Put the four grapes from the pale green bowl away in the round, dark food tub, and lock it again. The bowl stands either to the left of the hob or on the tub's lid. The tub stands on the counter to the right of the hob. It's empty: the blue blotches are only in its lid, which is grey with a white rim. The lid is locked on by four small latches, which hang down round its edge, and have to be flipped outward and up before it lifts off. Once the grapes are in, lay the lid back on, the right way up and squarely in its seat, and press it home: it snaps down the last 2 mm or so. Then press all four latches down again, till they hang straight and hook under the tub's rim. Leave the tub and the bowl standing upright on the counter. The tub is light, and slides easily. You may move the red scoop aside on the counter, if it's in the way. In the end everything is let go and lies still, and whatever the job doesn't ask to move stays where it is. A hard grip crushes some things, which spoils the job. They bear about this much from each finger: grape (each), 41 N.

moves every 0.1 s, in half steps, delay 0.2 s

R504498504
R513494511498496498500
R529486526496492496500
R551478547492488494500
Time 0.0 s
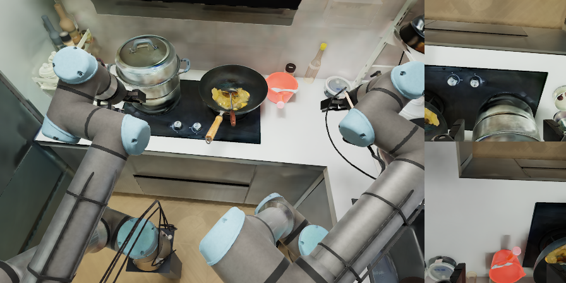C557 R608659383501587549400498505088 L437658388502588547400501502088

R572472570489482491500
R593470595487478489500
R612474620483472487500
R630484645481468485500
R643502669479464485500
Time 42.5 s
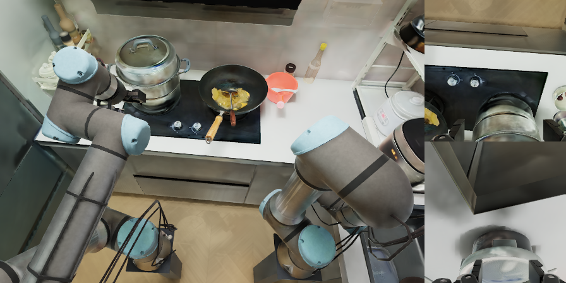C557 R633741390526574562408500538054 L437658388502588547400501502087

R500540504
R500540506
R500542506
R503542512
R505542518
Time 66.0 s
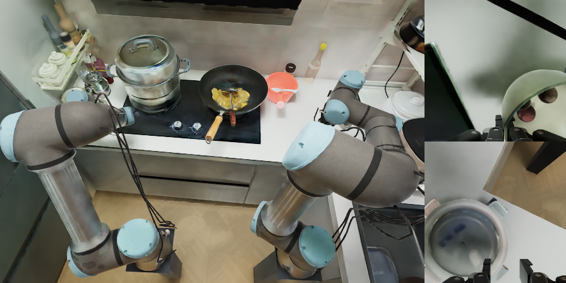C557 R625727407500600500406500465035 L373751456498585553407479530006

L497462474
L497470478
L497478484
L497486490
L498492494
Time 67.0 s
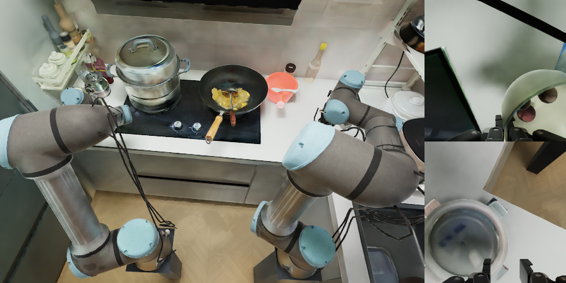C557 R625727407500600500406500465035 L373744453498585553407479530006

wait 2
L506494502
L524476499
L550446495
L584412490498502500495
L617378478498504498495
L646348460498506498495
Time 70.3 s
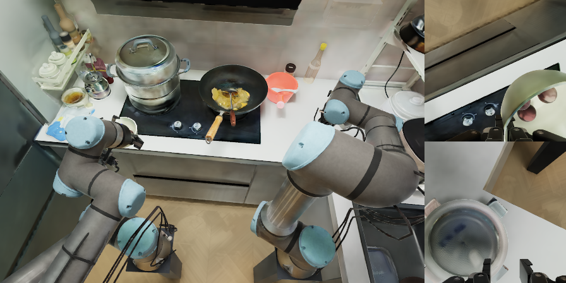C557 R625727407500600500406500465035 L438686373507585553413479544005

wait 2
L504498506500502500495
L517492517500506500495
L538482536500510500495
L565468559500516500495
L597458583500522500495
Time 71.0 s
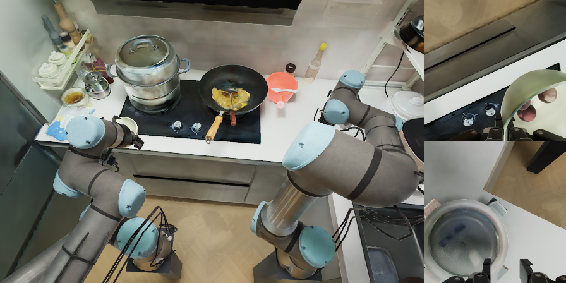C557 R625727407500600500406500465035 L439686374507585552413479545005

L630452607500528500495
L663450628500532500495
L698454644500538500495
L662466616500530500495
L691476622500534500495
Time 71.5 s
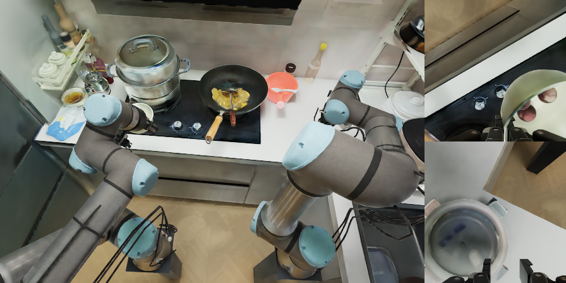C557 R625727407500600500406500465035 L454680386513585551419479555006

L721490629500536500495
L682496603500530500495
L720510611500534500495
L754528613500538500495
L711526589500530500495
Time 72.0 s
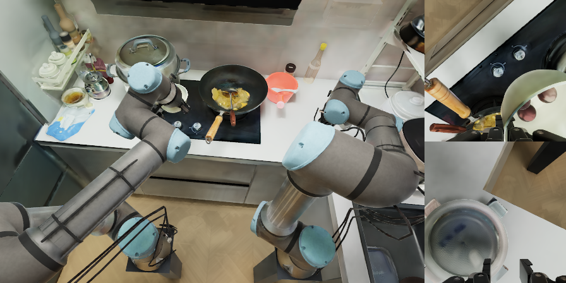C557 R625727407500600500406500465035 L483677405521585548430479568006

L749546591500536500495
L779570583500538500495
L728560564500532498495
L757584559500536498495
L690566538500526498495
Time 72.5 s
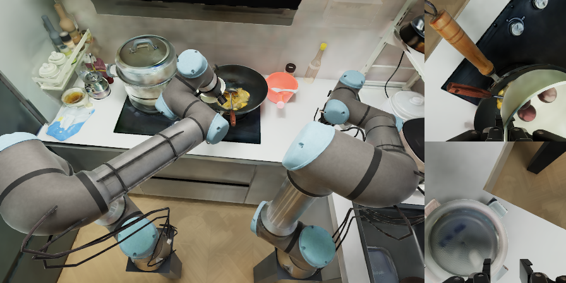C557 R625727407500600500406500465035 L519683420529585543443479580006

L722590532500530500495
L750614523502534500495
L705596515502528500495
L725618504502530500495
L726632492500530500495
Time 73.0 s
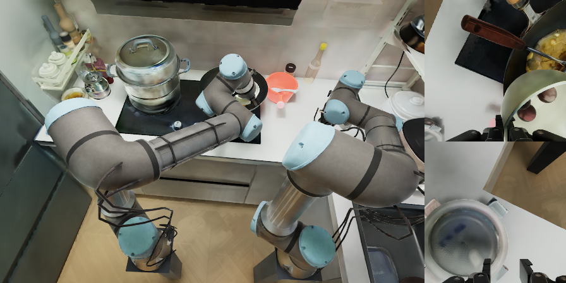C557 R625727407500600500406500465035 L553695426536585538457479588006

L678608491500524498495
L681618480500526498495
L671620475500524498495
L663622469500524500495
L643610468500522500495
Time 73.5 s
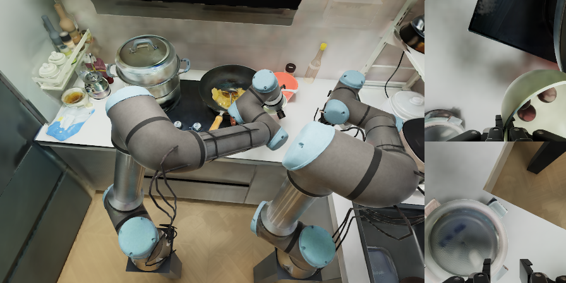C557 R625727407500600500406500465035 L583712425542585532470479593006

L609588474500516500495
L571558482500512500495
L542534490500506500495
L524518495
L512508497
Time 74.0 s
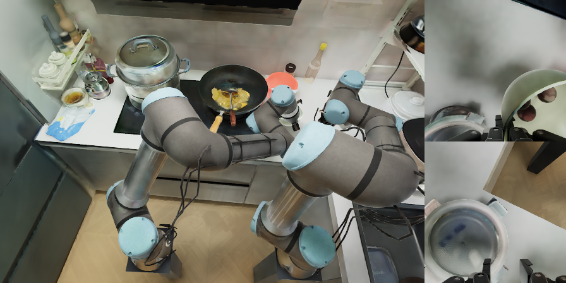C557 R625727407500600500406500465035 L602727421544585528479479596006

L506504500
L504502500
hold
hold
hold
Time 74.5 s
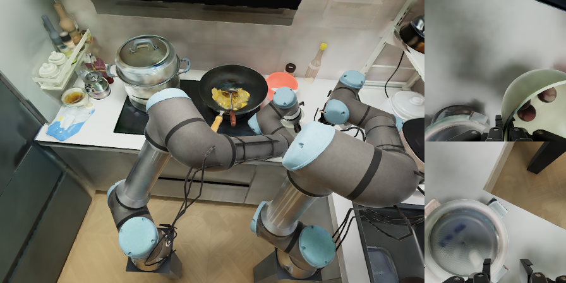C557 R625727407500600500406500465035 L604729421545585528480479596006

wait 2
L500512502
L502522504
L504534504
L504542506
L506548506
L504550506
L504552506
L504552506
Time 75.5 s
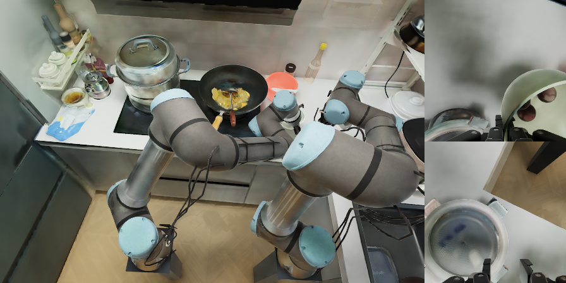C557 R625727407500600500406500465035 L606733421545585528480479596006

L502542506
L502542506
L502542506
L504544506
L504548506
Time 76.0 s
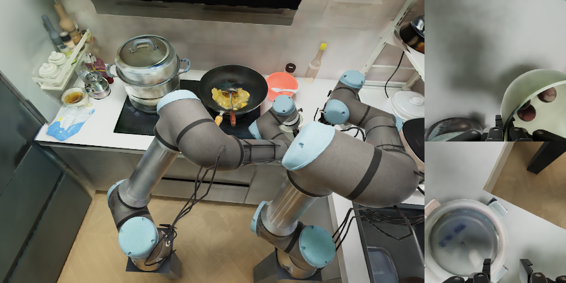C557 R625727407500600500406500465035 L607740422545585528480479596005

L504548506
L504540506
L504536506
L502530506
L502526504
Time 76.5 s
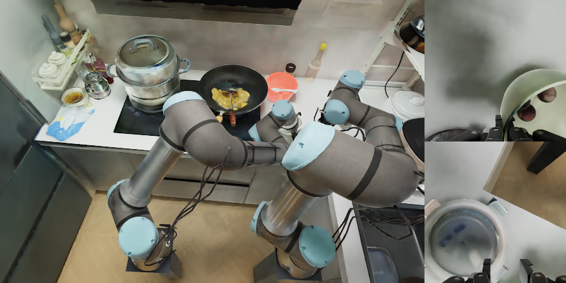C557 R625727407500600500406500465035 L608747423545585528480479596005

L500524504
L498518502
L498512502
L498506502500500500529
L498504502500500500529
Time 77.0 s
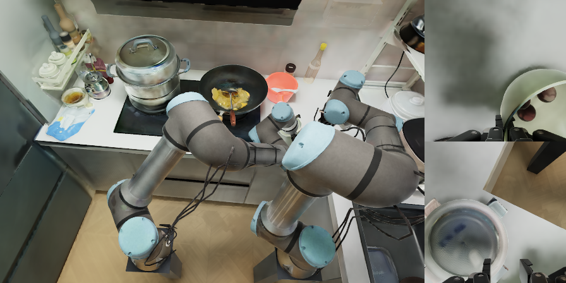C557 R625727407500600500406500465035 L608751423545585528480479596005

L498502502500500500529
L496502500500500500529
L492492496500500500524
L486482493500500500509
L481472491
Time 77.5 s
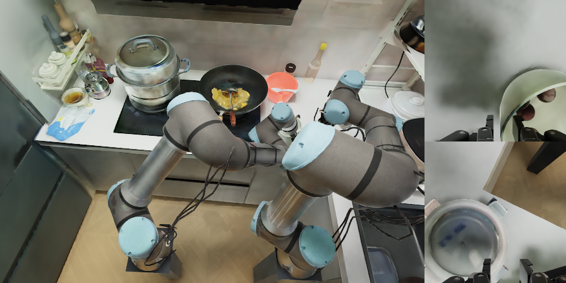C557 R625727407500600500406500465035 L608751423545585528480479596030

L481462489
L481458489
L483458491
L488454493
L492452494
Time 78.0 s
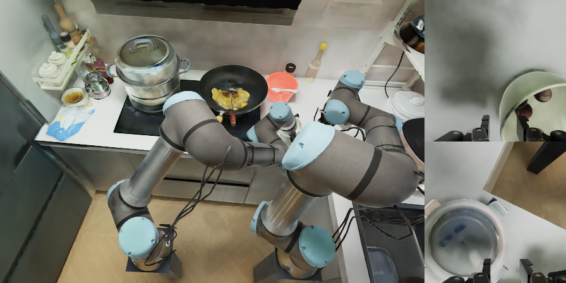C557 R625727407500600500406500465035 L606748422545585528480479596034

L496460496
L498470498
L498480498
L500488500
L500490500
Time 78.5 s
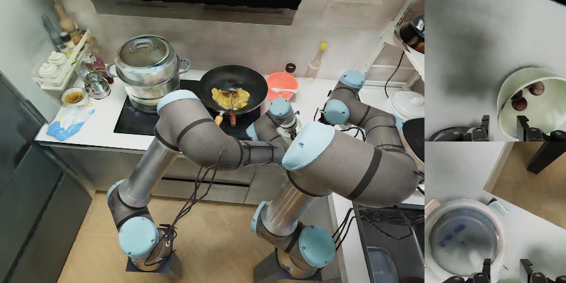C557 R625727407500600500406500465035 L604743421545585528480479596034

L500492500
L502496500
hold
hold
hold
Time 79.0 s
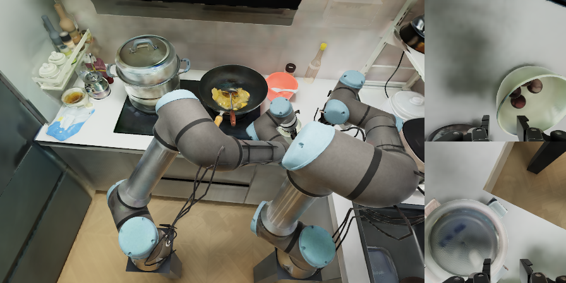C557 R625727407500600500406500465035 L604741421545585528480479596034

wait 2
L506504496500500496500
L519508483497500488500
L536512464493500474500
L553518441490502462500
L562516423485504451500
L563512407483506445500
L557506401481508443500
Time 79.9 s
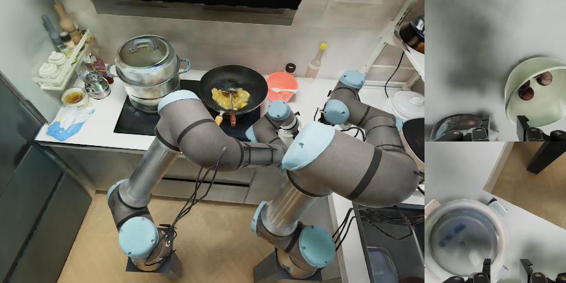C557 R625727407500600500406500465035 L609741418553581526478483596034

L545502405483508449500
L530500422486506461500
L517502445491504474500
L508502466493504486500
L503504482498502494500
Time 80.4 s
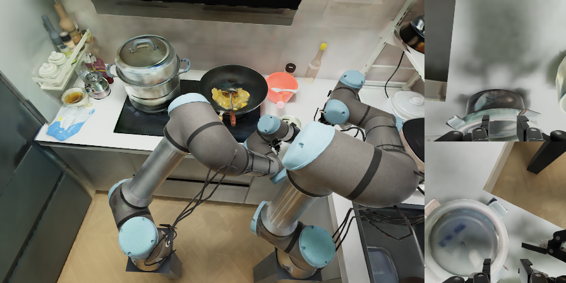C557 R625727407500600500406500465035 L617742405574565518479497598034

L499506490
L498506494
L498506496
L498506498
L498506500
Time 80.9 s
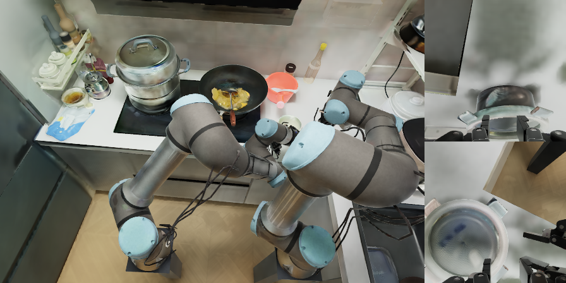C557 R625727407500600500406500465035 L618741402577562516480499598034

L500504500
hold
hold
hold
hold
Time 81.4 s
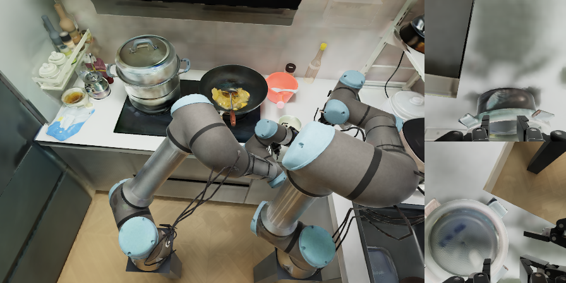C557 R625727407500600500406500465035 L618742402577562516480499598034

hold
R500510498 L500498500500500498466
R502520496 L500498500500500498466
R502532494 L500498500500500498466
R501542490
R503546490 L500512500498500500473
R503546490 L502524500498500500487
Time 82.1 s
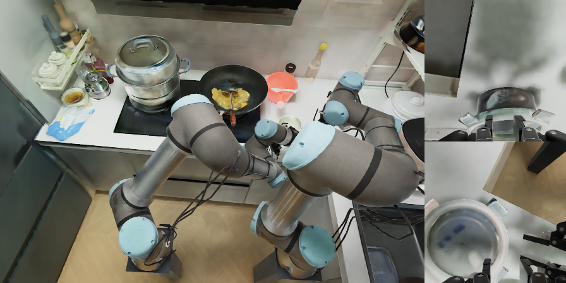C557 R625729407500600500406500465035 L618742401577562516480499598020

R503548490 L502536500
R503548490 L504542500
R503548490 L504544500
R501548490 L506546500
R502546492 L506546500
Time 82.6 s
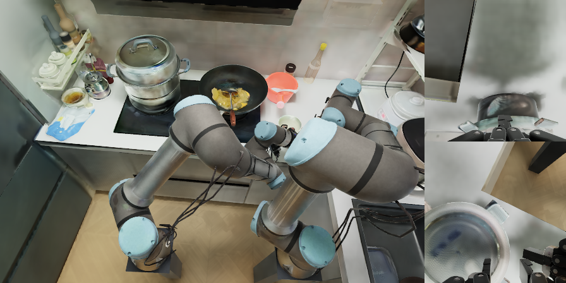C557 R625736406500600500406500465035 L618746401577562516480500598000

R502546494 L508548500
R502546496 L510542499
R502544496 L514536499
R500538498 L518526501
R500532498 L524520503
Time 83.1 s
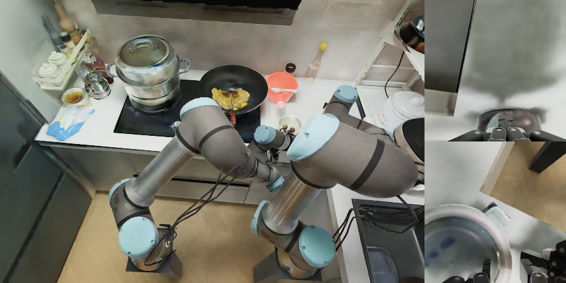C557 R625742405500600500406500465035 L619753401577562516480501598000

R500522498 L528514505
R500514498 L530512506
R500510500 L524508505
R500506500 L522508505
R500504500 L522506505
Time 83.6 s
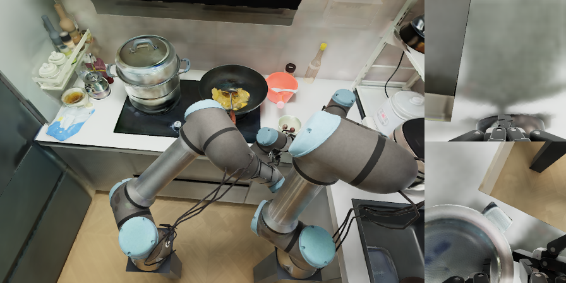C557 R625746405500600500406500465035 L622756402577561516480500598000

L520506503
R500500500500500500466 L514504503
R500500500500500500466 L510504501
R500500500500500500466 L506502500
hold
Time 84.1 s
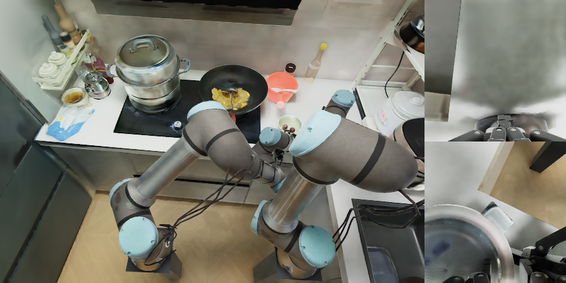C557 R625747405500600500406500465035 L625756402577561516480500598000

R498500498500498500481
R498498498500498500486
R498498498500500500487 L504500502
R498498498500500500487 L506500504
L508500504
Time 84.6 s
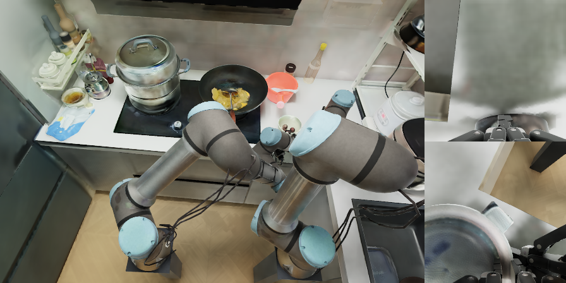C557 R625747405500600500406500465014 L626757402577562516480500598000

L510500505
R500494500 L508500504
R500492500 L506500502
R500490500 L504500502
R500490500
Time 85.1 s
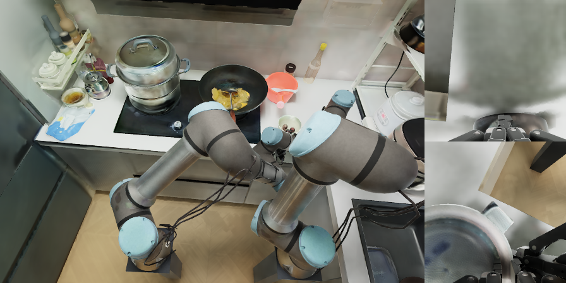C557 R625747404500600500406500465014 L627757403577562516480500598000

R500490500
R500490500
R500490502
R502490504
R502490504
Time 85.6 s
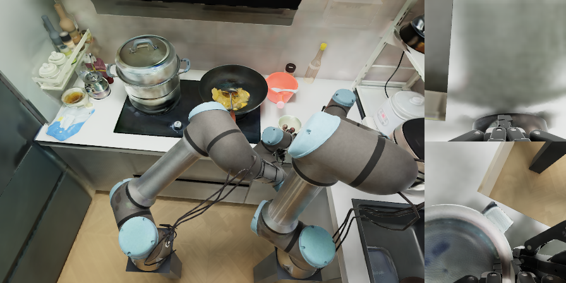C557 R625746404500600500406500465014 L627757403577562516480500598000

R502490504
R502490504
R502490504
R502490504
R502490504
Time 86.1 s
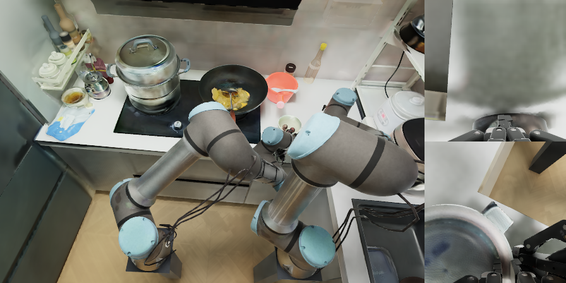C557 R625744404500600500406500465013 L627757403577562516480500598000

R502490504
R502490502
R502492502
R502494502
R502494504
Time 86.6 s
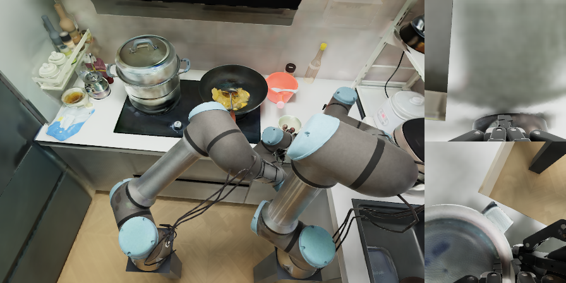C557 R625743404500600500406500465013 L627757403577562516480500598000

R502496504
R502496504
hold
hold
hold
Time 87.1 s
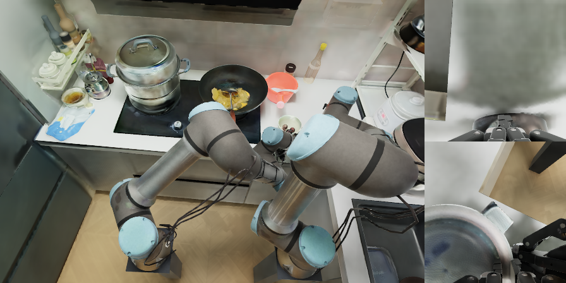C557 R625742404500600500406500465013 L627757403577562516480500598000

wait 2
R501502510 L492496494
R503502522 L481492491
R506502532 L471486487
R506502538 L467478486
R508502544 L465474484
R508502546 L465470486
R509502548 L465468486
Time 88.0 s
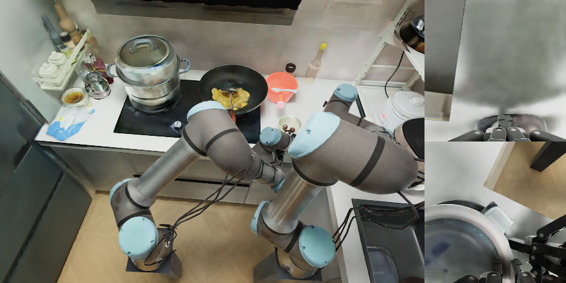C557 R626742408500600500406500465013 L625756402577562516480500598000

R509502548 L467464488
R508502546 L469462488
R508502546 L471460489
R508502546 L471460489
R508504546 L471460489
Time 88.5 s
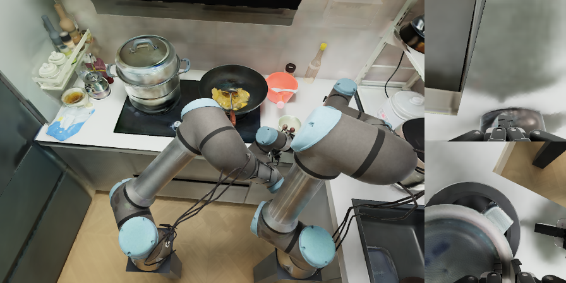C557 R628742415500600500406500465013 L620751400577562516480500598000

R508504546 L471462489
R508504546 L471464489
R508502546 L474466491500500500514
R508502546 L474470493500500500505
R509502548 L474470493500500500508
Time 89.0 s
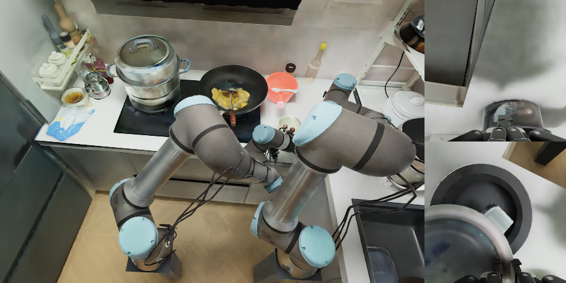C557 R629742422500600500406500465013 L616746398577562516480500598000

R509502548 L474472495502500500509
R508502546 L474472495502500500507
R508502546 L474472495
R508504546 L476472495500500500509
R508504546 L476472495500500500507
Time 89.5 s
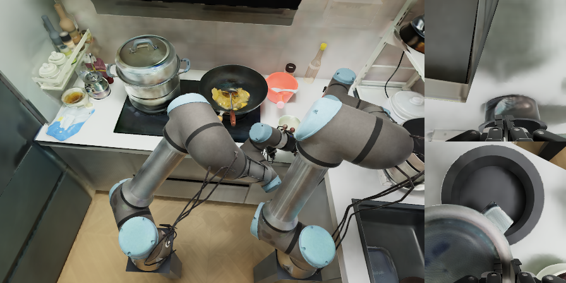C557 R631742429500600500406500465013 L612742397577562516480500598007

R509504548 L476472495500500500509
R509504548 L474472495500500500507
R509502548 L474472495500500500510
R508502546 L474472495500500500508
R508502546 L474474495500500500510
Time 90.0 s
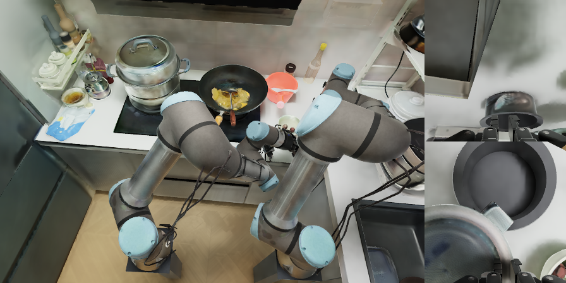C557 R633742436500600500406500465013 L608738396577562516480500598016

R508502546 L474474495500500500507
R508504546 L474474493500500500509
R508506544 L474472493500500500507
R506512538 L474472493500498500509
R506518532 L474472495500498500507
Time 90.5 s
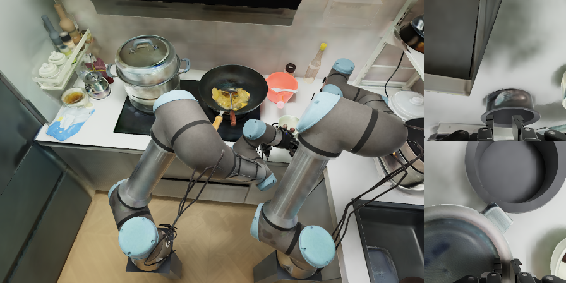C557 R634742443500600500406500465013 L605734395577562516480500598026

R503526524 L474472495500500500510
R503534518 L474472495500500500507
R501540512 L474474495500500500509
R500544508 L474474495500500500508
R498546504 L474474495500500500510
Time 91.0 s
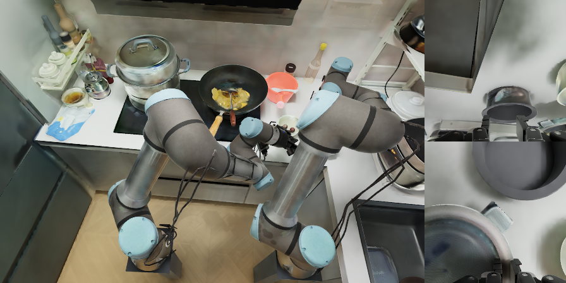C557 R635745447500600500406500465013 L601730394577561516480500598034

R498550500 L474474495500500500507
R498552498 L474472495500500500510
R498552498 L474472495500500500507
R498548498 L474472495500500500509
R498542500 L474472495500500500507
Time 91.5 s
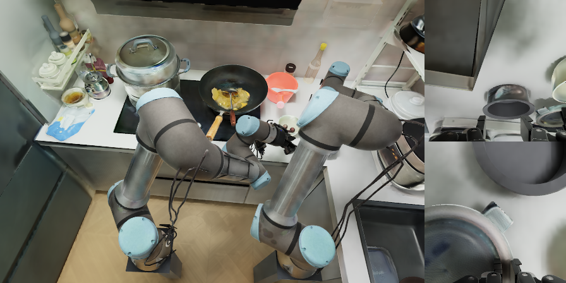C557 R635751448500600500406500465013 L597727394577561516480500598044

R498536500 L474474493500500500510
R498530500 L474474493500500500507
R498522498 L474474493500500500510
R498516498 L474474495500500500507
R498510498498500500521 L476474495500498500509
